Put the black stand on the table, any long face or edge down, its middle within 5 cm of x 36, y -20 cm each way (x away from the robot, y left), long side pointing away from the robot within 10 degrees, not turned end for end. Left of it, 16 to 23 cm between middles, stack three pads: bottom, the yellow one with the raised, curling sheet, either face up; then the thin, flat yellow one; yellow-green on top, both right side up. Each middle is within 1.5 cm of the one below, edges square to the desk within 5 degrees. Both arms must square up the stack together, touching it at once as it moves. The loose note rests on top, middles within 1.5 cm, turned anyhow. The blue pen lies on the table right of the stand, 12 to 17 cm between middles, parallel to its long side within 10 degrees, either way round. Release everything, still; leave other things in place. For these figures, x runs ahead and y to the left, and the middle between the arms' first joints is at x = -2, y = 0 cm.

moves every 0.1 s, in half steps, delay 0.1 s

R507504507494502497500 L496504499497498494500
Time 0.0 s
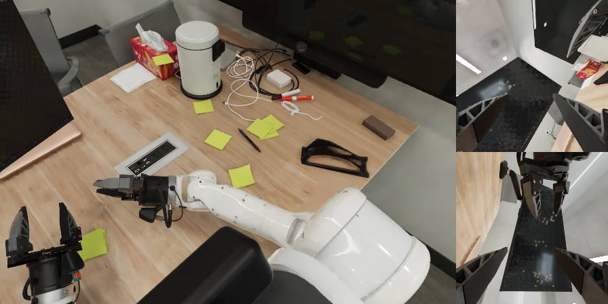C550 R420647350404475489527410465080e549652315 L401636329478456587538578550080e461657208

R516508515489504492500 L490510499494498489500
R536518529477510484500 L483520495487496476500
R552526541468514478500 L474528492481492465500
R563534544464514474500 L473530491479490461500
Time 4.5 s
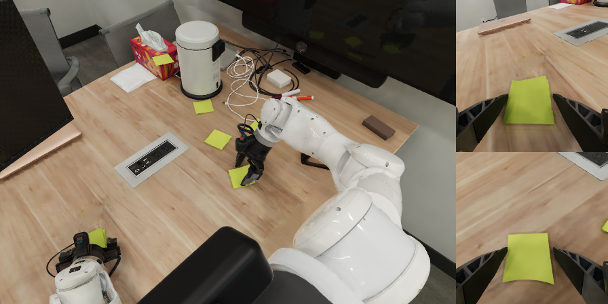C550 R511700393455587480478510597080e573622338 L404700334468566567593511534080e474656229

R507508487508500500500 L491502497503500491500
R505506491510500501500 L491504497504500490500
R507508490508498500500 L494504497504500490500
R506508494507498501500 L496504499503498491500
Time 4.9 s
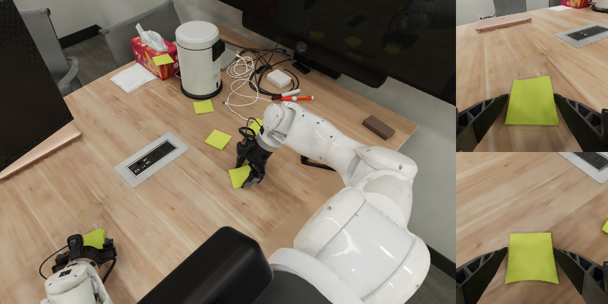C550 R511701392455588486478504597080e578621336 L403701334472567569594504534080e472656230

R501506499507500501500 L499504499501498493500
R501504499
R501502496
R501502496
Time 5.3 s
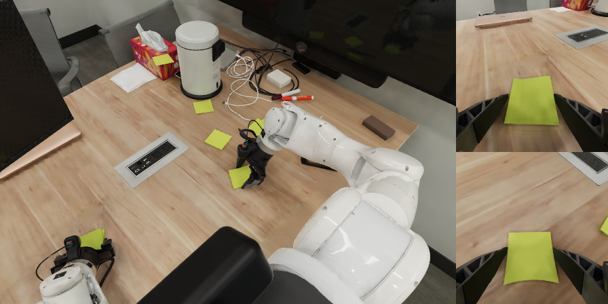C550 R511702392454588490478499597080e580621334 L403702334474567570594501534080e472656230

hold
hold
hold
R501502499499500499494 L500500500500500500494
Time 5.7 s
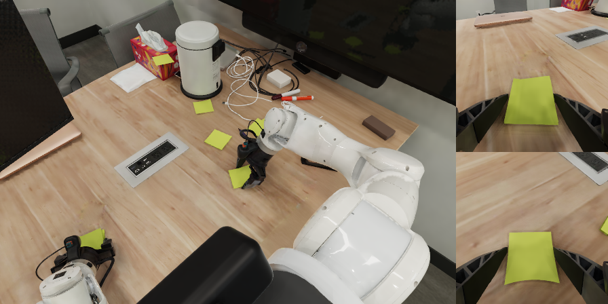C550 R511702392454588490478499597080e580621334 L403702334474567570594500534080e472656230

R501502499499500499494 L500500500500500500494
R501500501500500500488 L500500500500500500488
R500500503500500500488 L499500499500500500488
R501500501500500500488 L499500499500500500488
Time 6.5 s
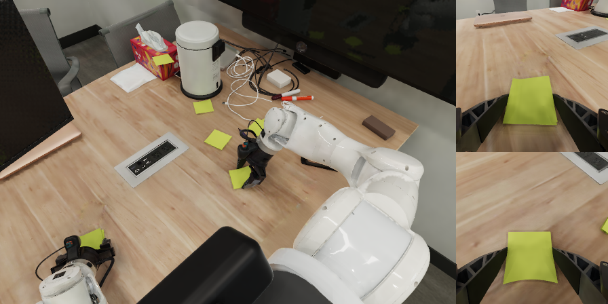C550 R512702392454588489478500597074e580620335 L403702334474567570594500534074e471656230

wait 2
R500490500 L500492500
R500478500 L500486500
R497450500 L501474499500504500500
R497430500 L506464497501510501500
R483430483503494500500 L511460486501524501500
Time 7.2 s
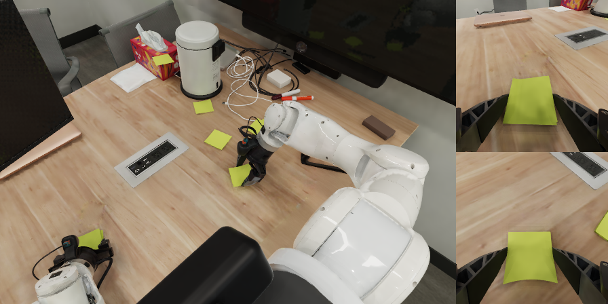C550 R511696391454588489478501598074e582618335 L403699333476568570594500533074e469657228

R468438467501490499500 L519462474501536501500
R439464439500484500500 L523472458501550501500
R418482424500480500500 L534482450501562501500e422492431
R399496406499476501500 L528488441500564503500e418484438
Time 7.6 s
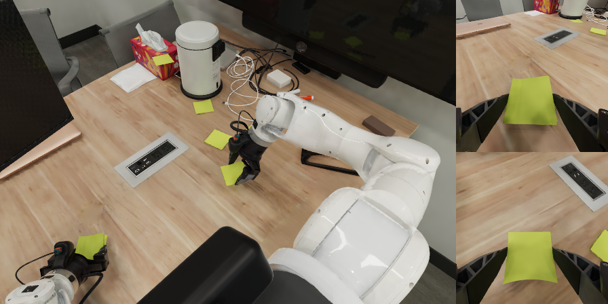C550 R503687383456589486471500596074e583615335 L408693326499567574600499503074e458657218

R388494403500476506500 L530486443501566501500
R383494402500476506500 L528488441500568503500
R383496402499474504500 L530490440499566501500
R381492402500474506500 L526490450499558501500
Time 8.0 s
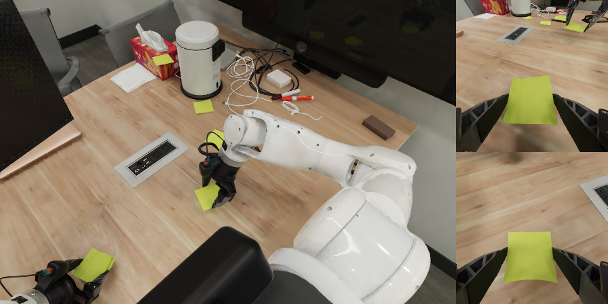C550 R484689363460589479456501590074e576622336 L415691313534567567589500455074e442652208

R379490404500476506500 L523492458499550501500e430462486
R382492401500476506500 L518494473501536501500e442464486
R381492402500476506500 L508500480499522501500
R392498410499478504500 L510498493500512500500
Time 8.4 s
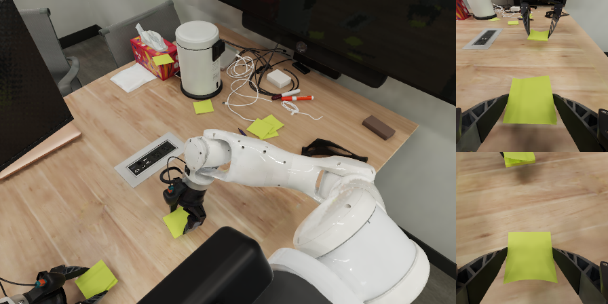C550 R460691341464589472440501580074e559632337 L419690305553567552570500429074e429645205

R404506421499480504500 L504496501e476482491
R432526446499486504500 L504498501e471476484
R454538461497492503500
R480542483e479506496 L504500501
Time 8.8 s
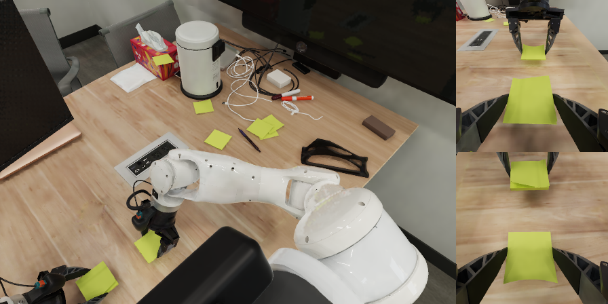C550 R447695330466589469432500574074e547637337 L419690305553567551569500428074e426643204

R490536490e490502499 L503498503
R497520503 Le477480489
R499508501 Le473474488
L498502496
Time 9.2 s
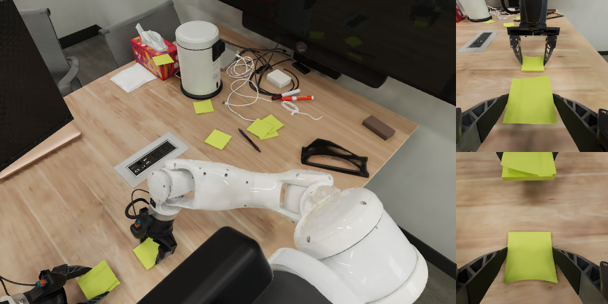C550 R446701329466588468432500573074e544638336 L420689305554567552569500428074e424641203

hold
hold
hold
hold
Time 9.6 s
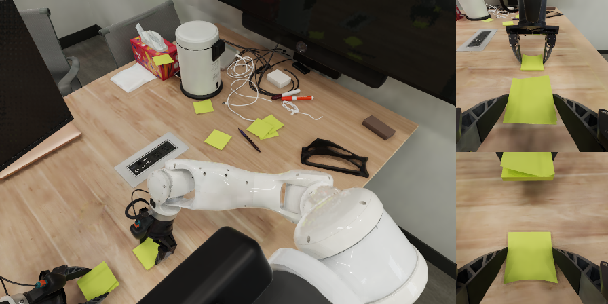C550 R445701329466588468432500573074e544638336 L420690305554567551569500427074e423640203

hold
hold
hold
hold
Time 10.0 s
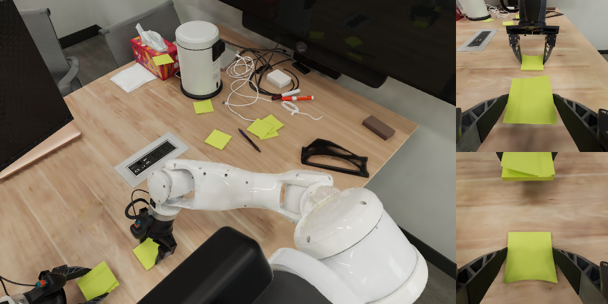C550 R445701329466588468432500573074e544638336 L420690305554567551569500427074e422639202

R500500500500498500514
R500500500500498500506
hold
hold
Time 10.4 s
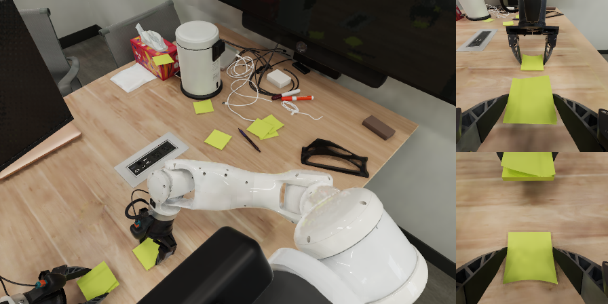C550 R445701329466588467432500573078e544638336 L420689305554567551569500427074e422639202

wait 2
R500494503
R500490503
R499472501
R497456503
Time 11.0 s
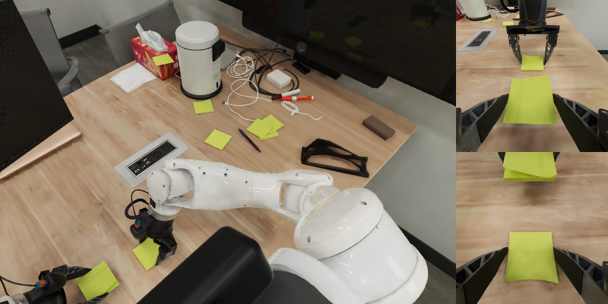C550 R446701328467588467431501573079e544638336 L420689305554567551569500427074e422639202

R502442521503506503500
R508436538503512503500
R524450567504522504500
R534464591504530504500
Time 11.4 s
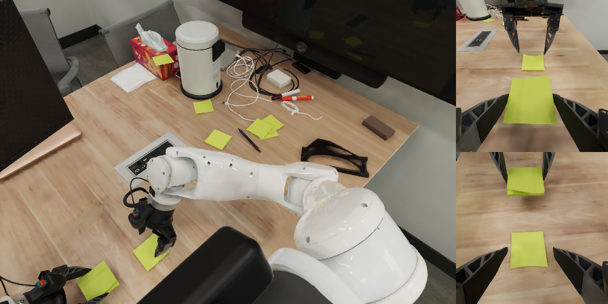C550 R447690333464588470436500577079e547635338 L420689305554567551569500427074e422639202

R552486613503538503500
R555496622504540504500
R562502626504542501500
R562502623503544503500
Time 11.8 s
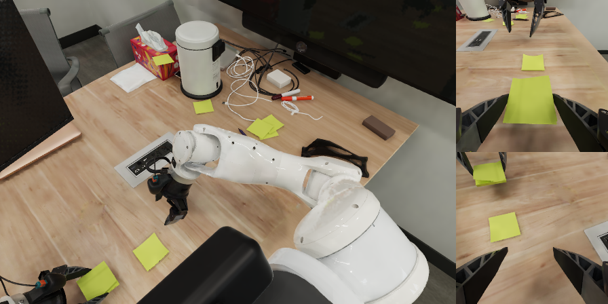C550 R455686355454587483458496591079e557632339 L420689305554567551569500427074e422639202

R561500627504544504500
R562504623503542503500
R559502623503542503500
R558498625503544503500
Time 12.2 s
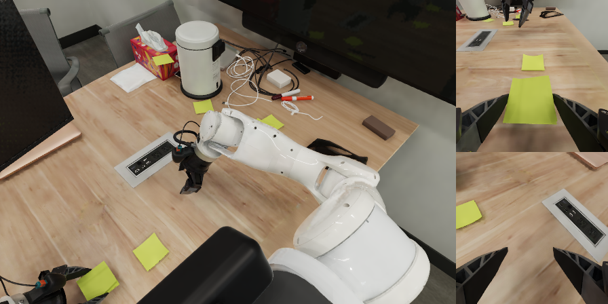C550 R466686381449586500488492599079e564631337 L420689305554567551569500427074e422639202

R556496623502544504500
R555496625503542506500
R551494623503542506500
R549492625503542506500
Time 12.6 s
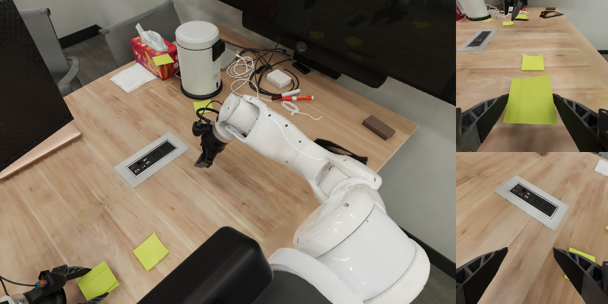C550 R478686406450585518518491598079e563631337 L420689305554567551569500427074e422639202

R544494616504540507500
R539500610504538507500
R526512583503528506500
R517516560502520504500
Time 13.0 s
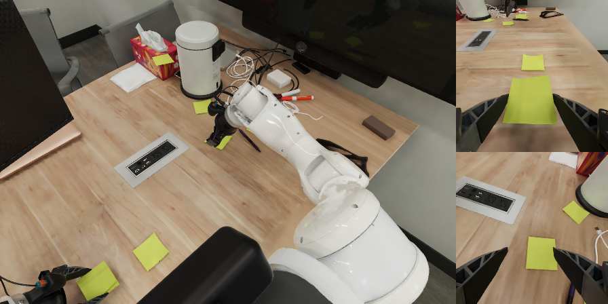C550 R489688431455582534546489588079e556631340 L420689305554567551569500427074e422639202

R505518532502510504500
R497516514
R496508504
hold
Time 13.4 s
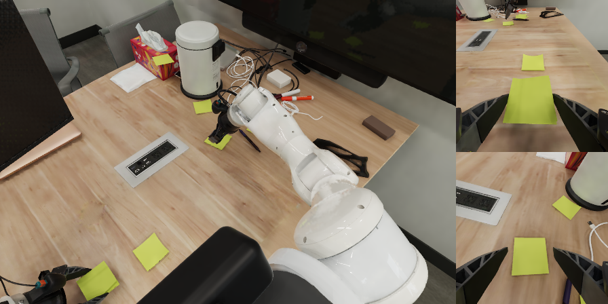C550 R490691434455582536550489586079e553631341 L420689305554567551569500427074e422639202

R497494503
R497496503
R499496501
hold
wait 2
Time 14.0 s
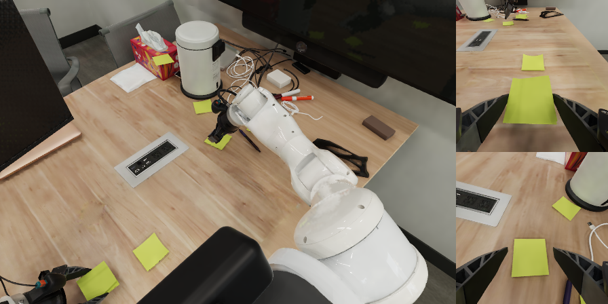C550 R490691435455581537550489586079e552631341 L420689305554567551569500427074e422639202

hold
R501516499
R501530499
R501542493500500497500
R501542493
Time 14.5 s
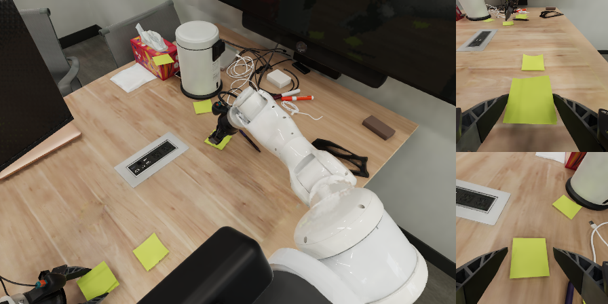C550 R490694435455581537551489586079e551632341 L420689305554567551569500427074e422639202

R498534493
R501526496
R501514501
R502506504
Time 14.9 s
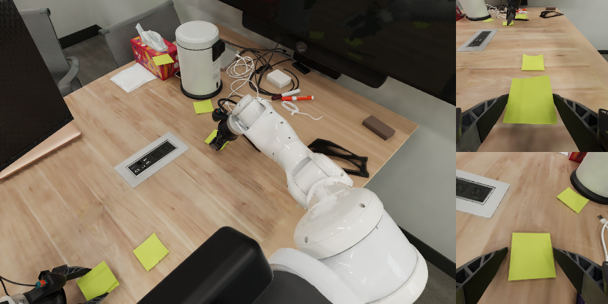C550 R490700434456582537550488586079e550633340 L420689305554567551569500427074e422639202

R503502508499500501500
R503502508497498503500
R503502508494500503500
R503504508493500504500
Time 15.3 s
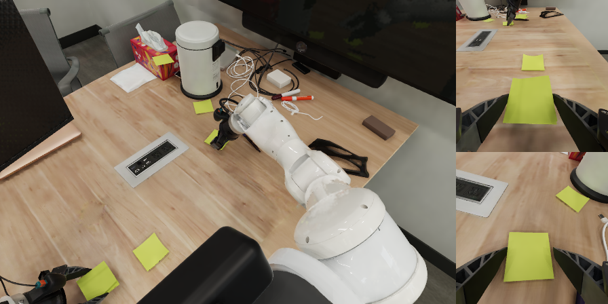C550 R491700436454581536550490586079e548631341 L420689305554567551569500427074e422639202

R502504507492500506500
R500504503490500504500
R500504500492500503500
R497504497492500503500
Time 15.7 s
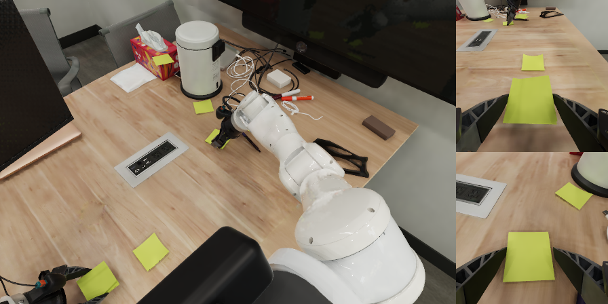C550 R492701437451582531550497586079e545628344 L420689305554567551569500427074e422639202

R497502497
hold
hold
hold
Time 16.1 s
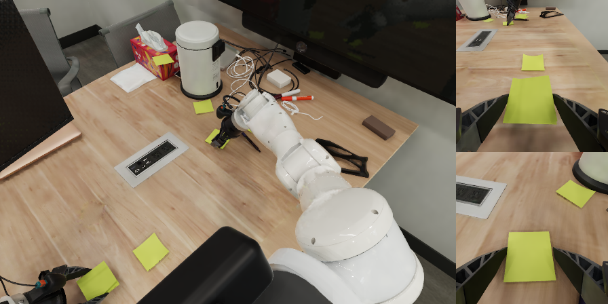C550 R491701437451582529550500586079e543627345 L420689305554567551569500427074e422639202

hold
R500502500500500500494
R500502500500500500494
R500500500500500500488
R501500499500500500488
R501500499500500500488
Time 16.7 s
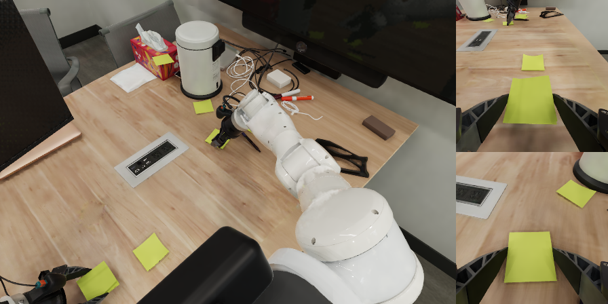C550 R491702436450582529550500587075e543627345 L420689305554567551569500427074e422639202

R503502500500500500494
R501502501500500500494
R501500501500500500494
R500500500500500500504
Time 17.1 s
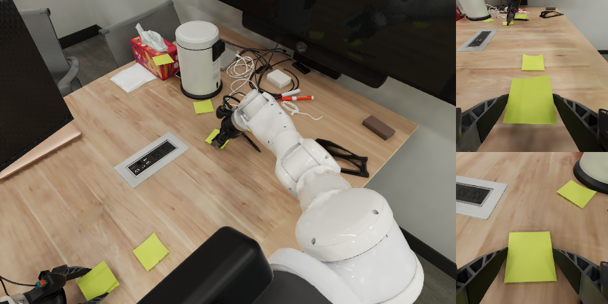C550 R491702436450582529550500587075e543627345 L420689305554567551569500427074e422639202

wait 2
R501490499
R501480499
R500454500
R500434500
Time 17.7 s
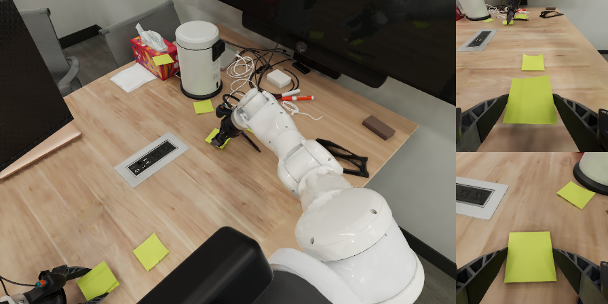C550 R491699436451582528550501587075e545627345 L420689305554567551569500427074e422639202

R493430482503492500500
R486438462501484499500
R472464426501474499500
R463482403503466497500
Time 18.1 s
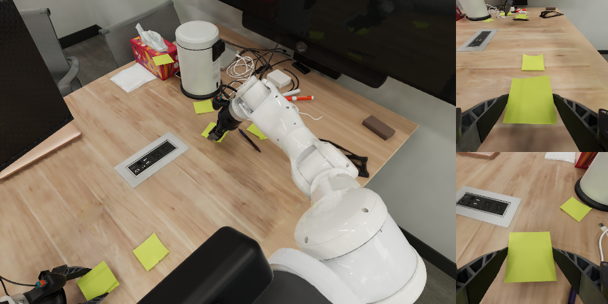C550 R487685428448582524541500591075e554628343 L420689305554567551569500427074e422639202

R456502378500460494500
R455506374500458494500
R451506370501456496500
R449506371501456496500
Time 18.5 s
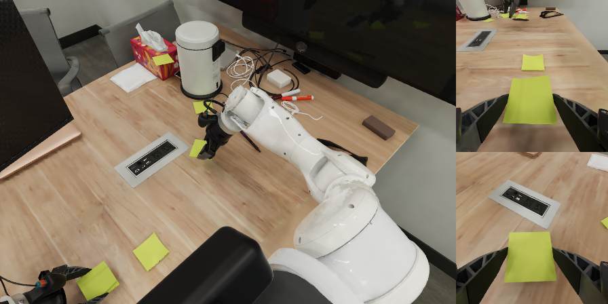C550 R476685403446584508513498599075e561630339 L420689305554567551569500427074e422639202

R449504371500456494500
R448502372500456497500
R446498374501456499500e493512493
R446500374500458497500
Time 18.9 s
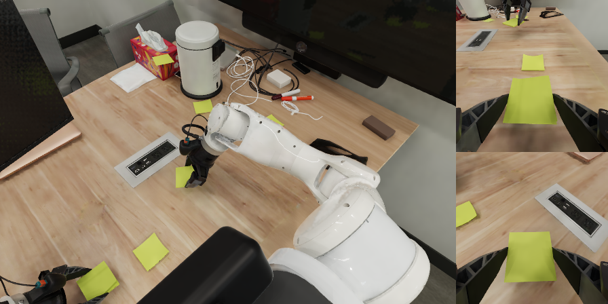C550 R468686380448585494485498599075e563631337 L420689305554567551569500427074e422639202

R441500368499456499500
R439496373501456499500
R438492377501456499500
R437490375500456500500
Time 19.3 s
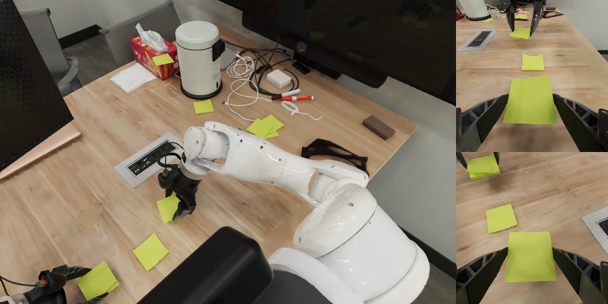C550 R458688353456587479456500590075e558634337 L420689305554567551569500427074e422639202

R441498391501462501500
R448508403501466501500
R463526434499476501500
R474538461499486501500
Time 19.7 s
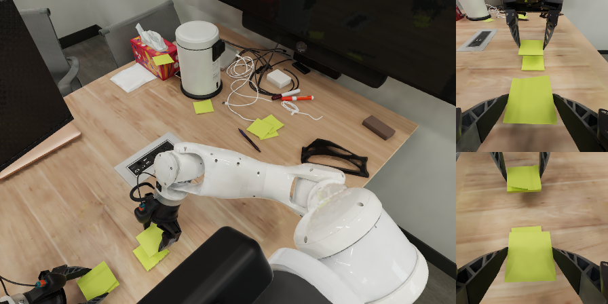C550 R448692331464588467433500574075e548637337 L420689305554567551569500427074e422639202

R488542486
R494536492
R499522499
R498510496e500496506
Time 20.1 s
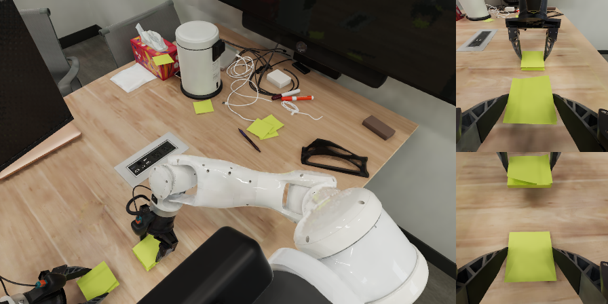C550 R446698329465588467432500573075e545638335 L420689305554567551569500427074e422639202

Re502494507
R500500506
R500500506
R500500506
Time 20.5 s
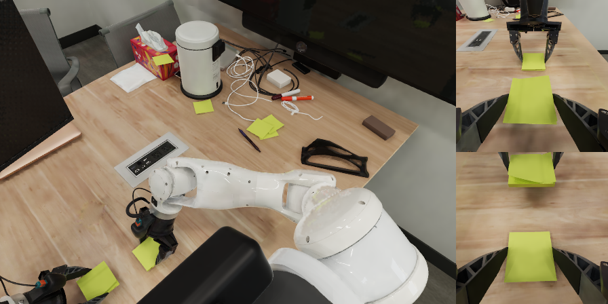C550 R446699328465587466431500573075e545638336 L420689305554567551569500427074e422639202

R500500506
hold
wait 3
R500500500500500500514
R500500500500500500505
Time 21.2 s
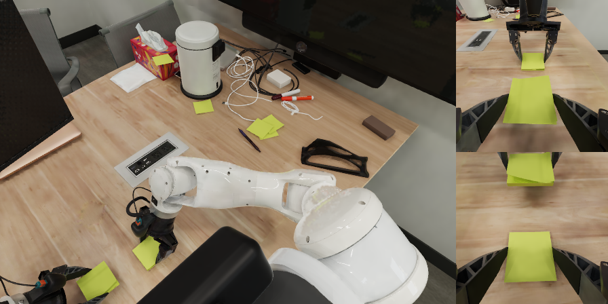C550 R446699329465587467431500573075e545638336 L420689305554567551569500427074e422639202

hold
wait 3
R500496497
R501492499
R501486501
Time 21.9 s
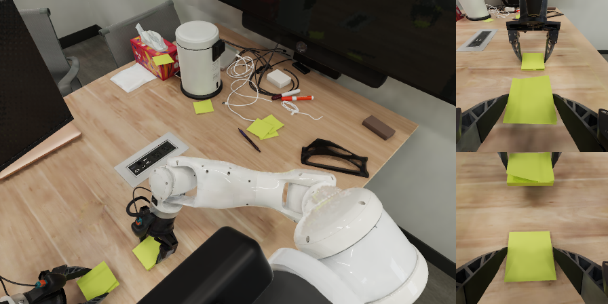C550 R446699329465588467431500573078e545638336 L420689305554567551569500427074e422639202

R504480504 Le486486495
R512476514501500499500 L509500508e486488497
R522478524503500497500 L517502514500500500500
R532486536507502496500 L542502537504500496500
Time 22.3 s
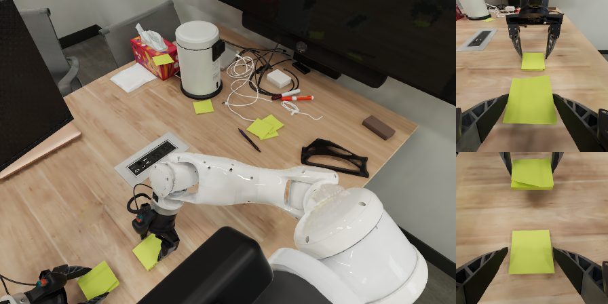C550 R448696330466588467431501572078e547636337 L420690306554567551569500428074e421638202

R542494543508502494500 L558502553506500494500
R543500542506500494500 L575502566506502494500
R538502539506500494500 L582500573506502494500
R527502526e516476515 L582504570507500493500
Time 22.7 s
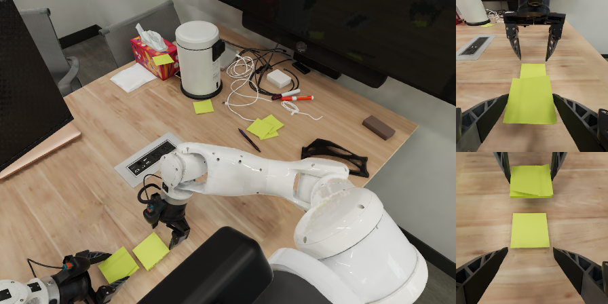C550 R455695338469591471431500573078e551633340 L432690317556564553569500428074e424642208

R519502518e512478514 L574510565506500494500
R509500514 L552522544
R502498507 L536526532501500496500
L516528515
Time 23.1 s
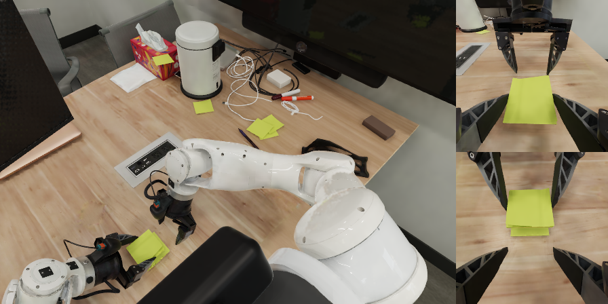C550 R459695341470591472431500573078e554630341 L445693328558560555569500428074e429647216

L507526504
L500518500
L503512500
L503506500
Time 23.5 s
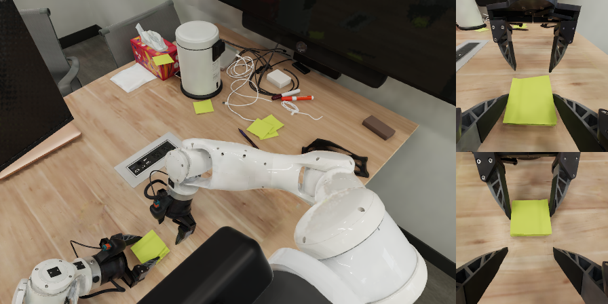C550 R458695341470591472431500573078e554630341 L446697329558560555569500428074e430648218

L503504500
hold
hold
hold
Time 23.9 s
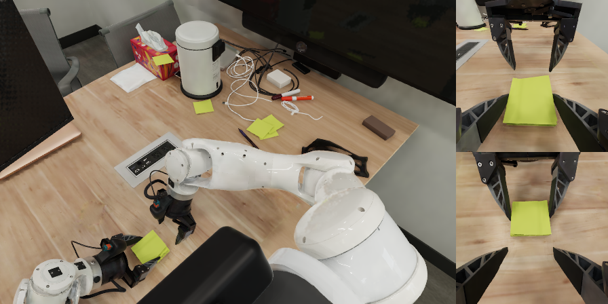C550 R458695341470591472431500573078e554630341 L446697329558560555569500428074e431648218

hold
R501500499501500499477 L500500500500500500514
R501500499501500499477 L499500499500500500505
R500500500500500500487
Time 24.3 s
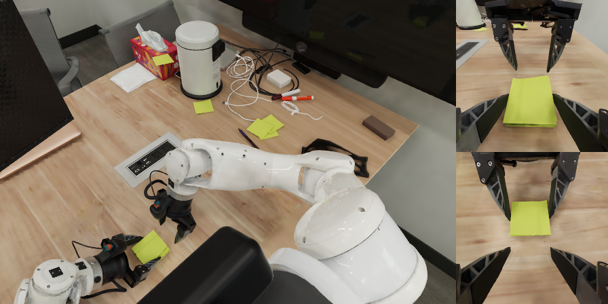C550 R459695341470591472431500573058e554630341 L446697329558560555569500428078e430648218

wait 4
L500496500
L500494500
L500486500
L500478500
